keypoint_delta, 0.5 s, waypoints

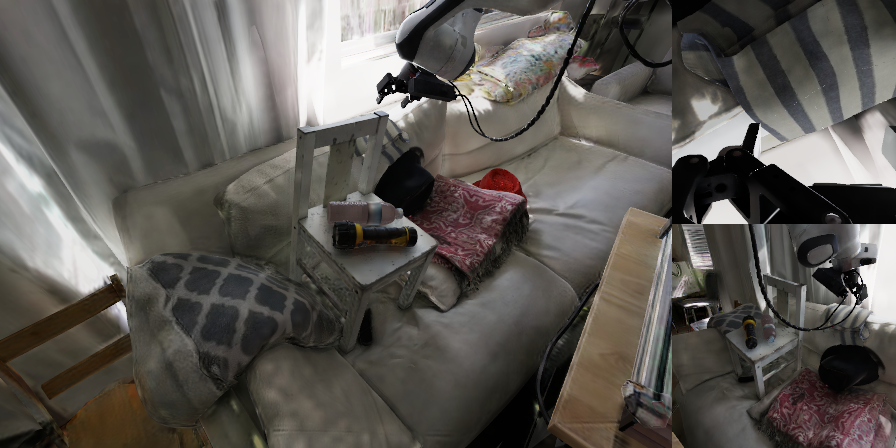R 150 416 1013, -42 82 39, -90 -31 -32, 83. Camera 892, -3 67 75, 100 4 0

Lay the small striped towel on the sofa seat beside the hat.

R490533532506502502496499503
